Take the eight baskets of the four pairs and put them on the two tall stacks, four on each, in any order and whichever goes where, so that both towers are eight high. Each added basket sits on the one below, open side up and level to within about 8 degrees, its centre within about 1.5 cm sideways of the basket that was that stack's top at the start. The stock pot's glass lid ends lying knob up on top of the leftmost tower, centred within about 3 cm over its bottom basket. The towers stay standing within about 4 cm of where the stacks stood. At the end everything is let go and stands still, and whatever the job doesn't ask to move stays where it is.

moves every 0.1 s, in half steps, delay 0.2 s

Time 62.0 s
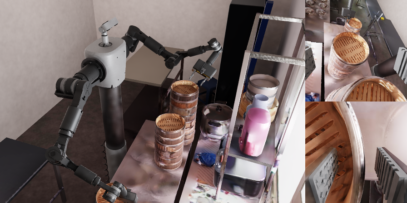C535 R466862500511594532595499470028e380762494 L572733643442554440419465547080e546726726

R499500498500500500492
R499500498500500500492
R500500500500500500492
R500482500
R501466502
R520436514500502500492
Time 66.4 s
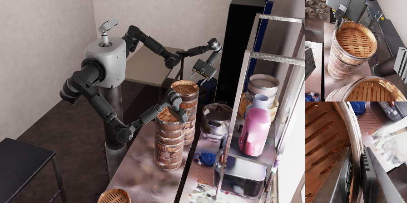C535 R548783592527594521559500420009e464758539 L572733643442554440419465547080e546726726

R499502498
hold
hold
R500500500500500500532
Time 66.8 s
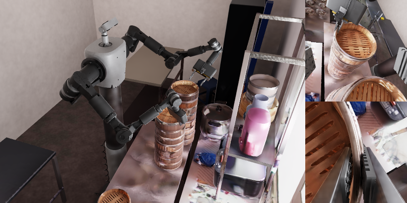C535 R548784593527594521560500420009e464758540 L572733643442554440419465547080e546726726

R500500500500500500532
R500474500500500500519
R500450500
R494444483
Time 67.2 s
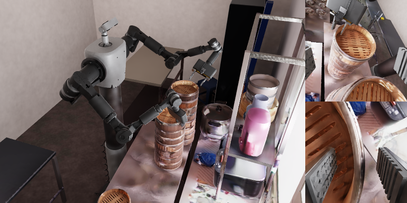C535 R547783592526594521559501420040e464757539 L572733643442554440419465547080e546726726

R488446466
R470482428499496498500
R454518393
R443552382498498501500
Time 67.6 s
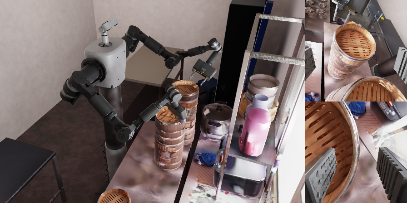C535 R545773588527594522561501421040e464755535 L572733643442554440419465547080e546726726

R439568388498494501500
R437580393499494503500e401546437
R436586397499496503500e398542445
R433588405499494503500
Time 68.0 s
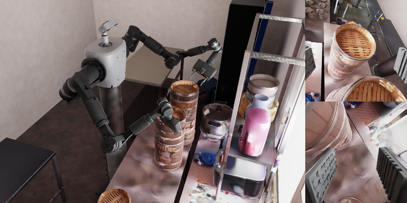C535 R534783566527594523565500424040e448761519 L572733643442554440419465547080e546726726

R428588405499492503500
R424586406499494503500
R419586408499494503500
R416584411499492503500
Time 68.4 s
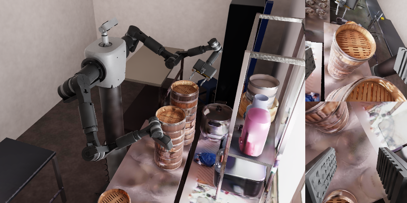C535 R519802544525594525570500429040e423767506 L572733643442554440419465547080e546726726

R411582411497494503500
R409582416499494503500
R407582416499492503500
R404582415498492505500
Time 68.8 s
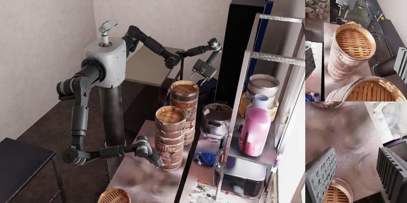C535 R502818527524593527575499434040e401766498 L572733643442554440419465547080e546726726

R405582417498494505500
R407580418499494503500e419486493
R406580419499494503500e427490498
R407580423499496504500
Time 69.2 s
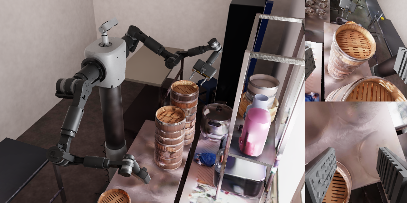C535 R484834510522594527580499439040e383763494 L572733643442554440419465547080e546726726

R408576424
R429558442501498502500
R447542459
R474520481
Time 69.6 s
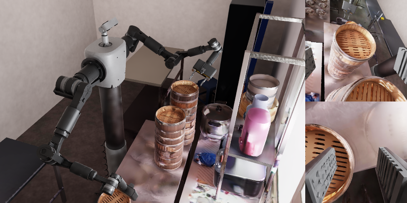C535 R467849495520594528581500442040e372761494 L572733643442554440419465547080e546726726

R492506496
hold
hold
R499522503500500500495
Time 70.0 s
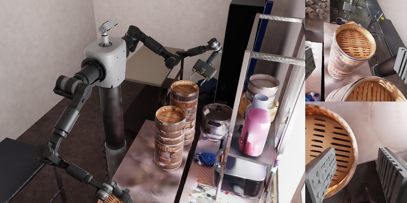C535 R464852492520594528581500442040e369761494 L572733643442554440419465547080e546726726

R498544505500500500495
R499568509
R501584508
R503580509
R503572508
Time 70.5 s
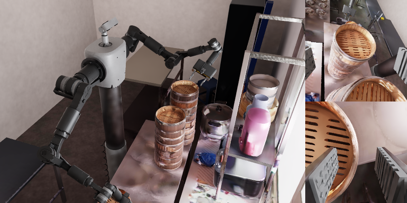C535 R463865492520594527581499442037e372767498 L572733643442554440419465547080e546726726

R505554507
R502538506
R503516501
R503504501
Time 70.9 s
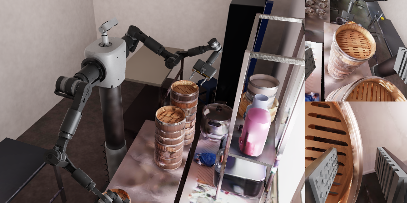C535 R463877493520594527581500442037e376773503 L572733643442554440419465547080e546726726

hold
hold
hold
R500500500500500500464
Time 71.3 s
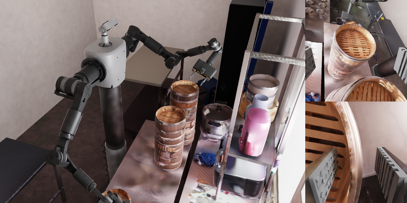C535 R463878493520594528581500441037e377774504 L572733643442554440419465547080e546726726

R501500502500500500464
R500500500500500500481
R500500500500500500492
R500500500500500500492
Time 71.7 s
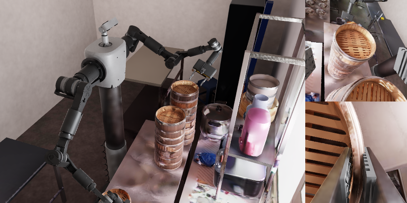C535 R463878493520594527581500442009e377774504 L572733643442554440419465547080e546726726

R500500500500500500492
R500482500
R500464500
R517432511
R535406520498502501492
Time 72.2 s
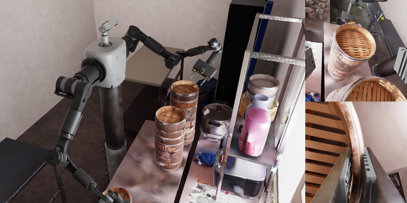C535 R464874494520594528581500442009e376772503 L572733643442554440419465547080e546726726

R554392526498502501492
R562388531499502498492
R569384533499504496492
R565386534497504499492e536490487
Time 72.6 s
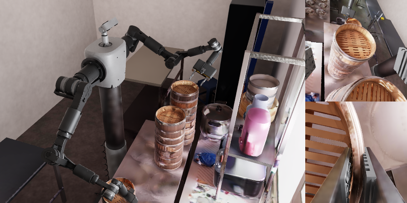C535 R473853501520594528579501439009e377767498 L572733643442554440419465547080e546726726

R570384535499504498492e548496492
R573384538499504496492
R573384538499504496492
R573384538499506498492
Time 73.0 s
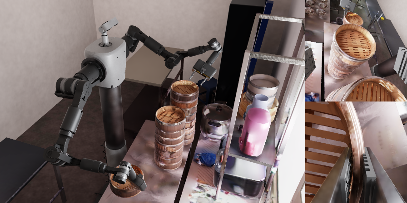C535 R486829507521595525576501436009e386764494 L572733643442554440419465547080e546726726

R575382539499506496492
R576382541501506496492
R573382544501506496492
R574382546499506496492
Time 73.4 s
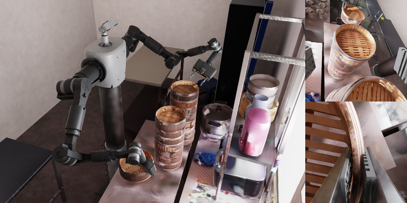C535 R500805516521595524573501431009e403761494 L572733643442554440419465547080e546726726

R569384552499506498492e608482523
R567382557501506496492e610478529
R566384566502506495492
R562388574501504496492
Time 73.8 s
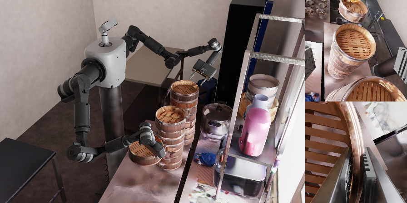C535 R511785524523595522569501427009e421758497 L572733643442554440419465547080e546726726

R562400584499504496492
R562412597501504497492
R561434612501504497492
R562454620501504497492
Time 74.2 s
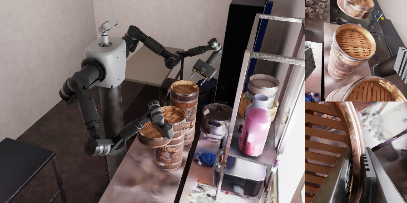C535 R525762542525595521564500423009e445750507 L572733643442554440419465547080e546726726

R558474628502502499492
R555488631500502500492
R554498634499502498492
R554500634501502497492e558498605
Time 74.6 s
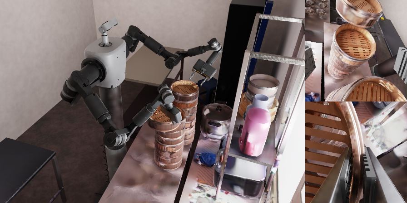C535 R538757567526595520560500420009e462746523 L572733643442554440419465547080e546726726

R544508612e545502592
R536514596
R518526551
R502534518
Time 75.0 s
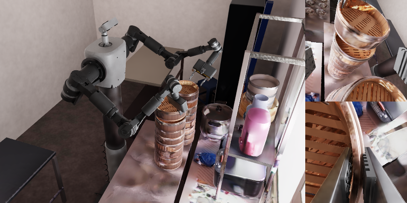C535 R548759590527594520559500420009e471747539 L572733643442554440419465547080e546726726

R499524503
R498508501
hold
hold
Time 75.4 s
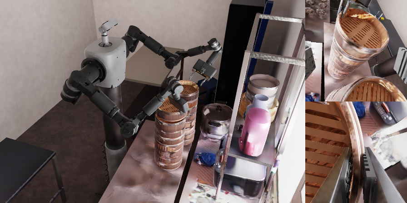C535 R548763593527594520560500420009e471749543 L572733643442554440419465547080e546726726

R496508495
R490516491
R491522493
R497524497
R497520499
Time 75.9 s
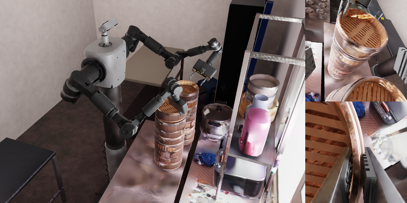C535 R547765592527594520560500420009e470750542 L572733643442554440419465547080e546726726

R497516499
R500508500
hold
hold
